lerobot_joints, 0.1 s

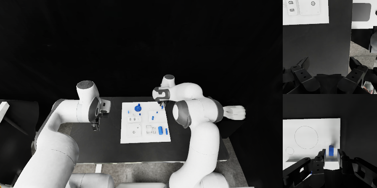R joints -2 36 6 -103 -5 138 -39, 648 -205 60, -1 0 -100, 1 -100 0, 26. L joints 0 -40 -1 -153 0 112 45, 331 247 307, -2 1 -100, -100 1 2, 85. Camera -111 21 1093, 65 -3 -76, -2 -100 2
{"right_j1.pos": -1.8, "right_j2.pos": 35.6, "right_j3.pos": 5.8, "right_j4.pos": -103.3, "right_j5.pos": -4.8, "right_j6.pos": 138.0, "right_j7.pos": -38.7, "right_grip.pos": 31, "left_j1.pos": -0.2, "left_j2.pos": -39.9, "left_j3.pos": -0.9, "left_j4.pos": -152.5, "left_j5.pos": 0.0, "left_j6.pos": 111.9, "left_j7.pos": 44.9, "left_grip.pos": 100}

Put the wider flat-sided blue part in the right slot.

{"right_j1.pos": -1.6, "right_j2.pos": 35.8, "right_j3.pos": 5.7, "right_j4.pos": -103.7, "right_j5.pos": -5.0, "right_j6.pos": 138.9, "right_j7.pos": -38.4, "right_grip.pos": 30, "left_j1.pos": -0.2, "left_j2.pos": -39.9, "left_j3.pos": -0.9, "left_j4.pos": -152.5, "left_j5.pos": 0.0, "left_j6.pos": 111.9, "left_j7.pos": 44.9, "left_grip.pos": 100}
